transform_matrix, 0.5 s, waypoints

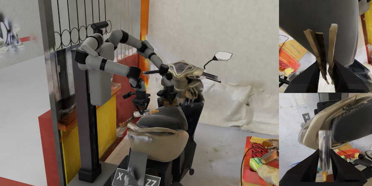R 381 -312 457, 7 11 -99, 18 98 13, 31. L 435 162 332, -1 -2 -100, -84 54 0, 28. Camera 794 -1693 1093, -28 90 -34, 95 30 0
right matrix: -0.981 0.178 0.074 0.381 0.186 0.976 0.114 -0.312 -0.052 0.126 -0.991 0.457; gripper: 0.031
left matrix: -0.544 -0.839 -0.010 0.435 -0.839 0.544 -0.019 0.162 0.021 -0.002 -1.000 0.332; gripper: 0.028

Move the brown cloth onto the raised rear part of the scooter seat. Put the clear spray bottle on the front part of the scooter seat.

right gripper: 0.000
left matrix: -0.349 -0.937 -0.001 0.414 -0.937 0.349 -0.032 0.061 0.030 -0.010 -0.999 0.363; gripper: 0.000
